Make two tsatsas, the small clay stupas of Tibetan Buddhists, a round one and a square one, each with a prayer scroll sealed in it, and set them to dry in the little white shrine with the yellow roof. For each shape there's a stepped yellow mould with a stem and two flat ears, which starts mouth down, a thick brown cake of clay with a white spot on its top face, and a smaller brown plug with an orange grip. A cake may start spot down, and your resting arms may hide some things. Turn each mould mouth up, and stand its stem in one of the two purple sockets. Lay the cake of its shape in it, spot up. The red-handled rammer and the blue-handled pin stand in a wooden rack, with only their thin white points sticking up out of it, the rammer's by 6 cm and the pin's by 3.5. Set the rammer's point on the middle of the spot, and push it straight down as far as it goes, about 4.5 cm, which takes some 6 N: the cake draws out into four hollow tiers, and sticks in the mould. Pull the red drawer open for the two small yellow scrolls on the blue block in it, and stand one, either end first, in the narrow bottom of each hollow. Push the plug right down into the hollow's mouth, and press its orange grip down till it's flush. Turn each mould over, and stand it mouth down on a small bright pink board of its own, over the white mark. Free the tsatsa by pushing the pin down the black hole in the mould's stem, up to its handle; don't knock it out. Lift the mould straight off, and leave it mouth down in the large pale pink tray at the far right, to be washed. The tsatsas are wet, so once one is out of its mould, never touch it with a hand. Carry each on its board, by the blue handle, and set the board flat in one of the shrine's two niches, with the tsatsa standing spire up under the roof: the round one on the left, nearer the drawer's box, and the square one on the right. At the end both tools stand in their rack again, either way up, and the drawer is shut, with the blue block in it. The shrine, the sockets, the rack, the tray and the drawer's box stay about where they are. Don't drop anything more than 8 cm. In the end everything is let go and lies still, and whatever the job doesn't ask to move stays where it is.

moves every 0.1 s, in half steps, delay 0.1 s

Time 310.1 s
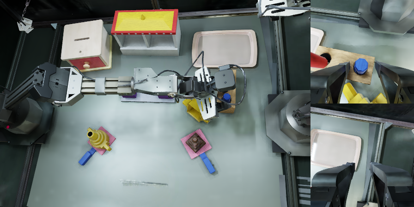C567 R555662369495590543400499491023 L522697323569572507491499600044

L510436504500500492500
L507434504500500492500
L503436506500500494500
L500440506500500497500
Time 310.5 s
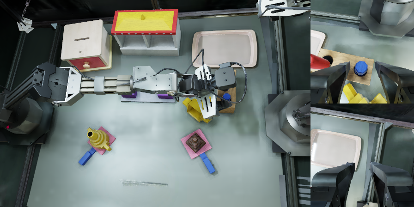C567 R555662369495590543400499491023 L522693323569572507491499600044

L500448506500500500500
L500456503
L483448511497514500500
L466434519493528501500
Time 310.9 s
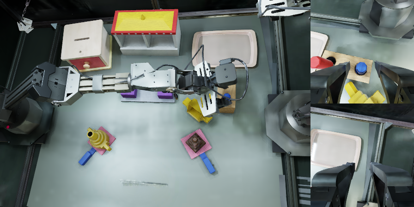C567 R555662369495590543400499491023 L521689322568573505495499600044

L433428537486546505500
L410442551481554510500
L396474556479558512500
L390496550479562515500
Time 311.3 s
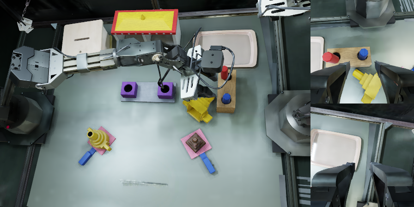C567 R555662369495590543400499491023 L507681329560577478528506596044

L393524536481564518500
L396542525483566520500
L419570509486558517500
L439604498487550518500
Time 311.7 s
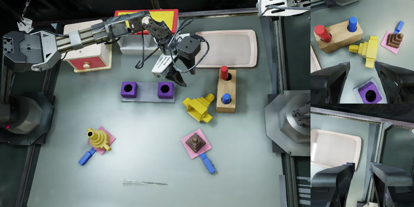C567 R555662369495590543400499491023 L490687336537580452562517577044

L474598475491530514500
L501574463493514507500
L512536469496506499500
L510514476
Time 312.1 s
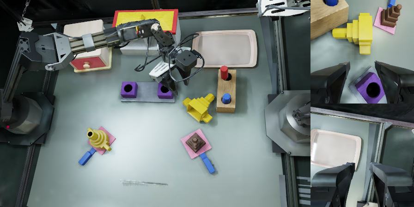C567 R555662369495590543400499491023 L487701333526580446569523568044

L504502487
L502502493
L500504494
L500504497
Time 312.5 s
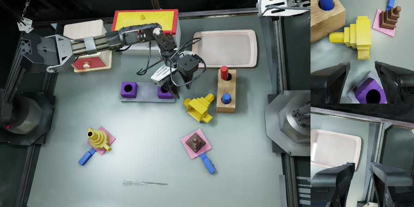C567 R555662369495590543400499491023 L487701331526580445570523567044

hold
hold
hold
hold
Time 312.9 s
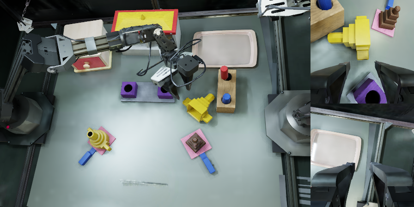C567 R555662369495590543400499491023 L487702331526579445571524567044

hold
L503504497
L506508494500498500500
L507520487
L509524480
L506522480
L505520479
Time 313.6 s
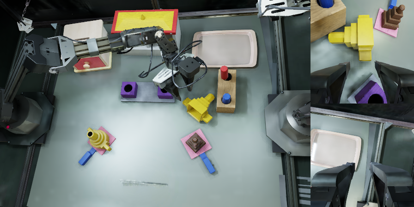C567 R555662369495590543400499491023 L489705330527579445570523568044

L503518480
L503518483
L502518482
L502516484
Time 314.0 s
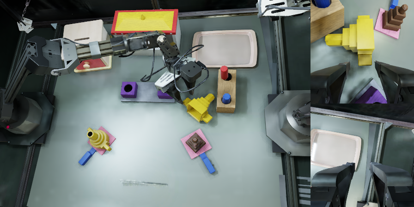C567 R555662369495590543400499491023 L489707328527579445570523568044

L502514484
L502514484
L502510487
L499508490
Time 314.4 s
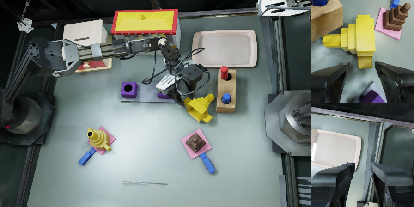C567 R555662369495590543400499491023 L490709327527579445570523568044

L500504492
L499504493
L500502492
L499502493
L500502494
L499502496
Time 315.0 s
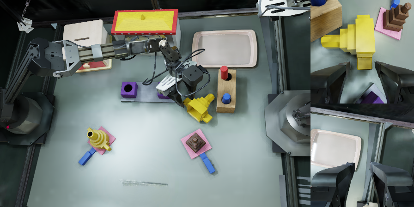C567 R555662369495590543400499491023 L490709326527579445570523567044

L497502497
hold
hold
hold
hold
